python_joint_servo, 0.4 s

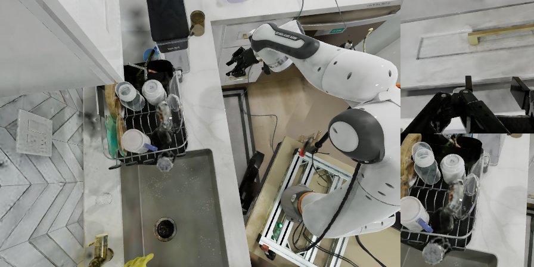R joints -54 32 11 -102 50 135 -107, 572 -409 224, 57 29 -77, -43 90 3, 52. Camera 459 101 1070, 10 -19 -98, -89 -47 0
arm.servo_j([-0.950, 0.557, 0.195, -1.782, 0.870, 2.362, -1.860])
arm.gripper.move(0.052)

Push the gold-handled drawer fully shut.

finish()
